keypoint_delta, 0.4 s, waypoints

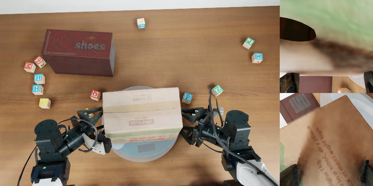R 127 788 209, -81 34 48, 2 83 -56, 67. L -117 763 205, 68 33 66, 6 87 -49, 68. Camera 895, 0 93 36, 100 0 0

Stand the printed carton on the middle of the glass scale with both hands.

R499492498481478476485491479 L505505490520496476526487479
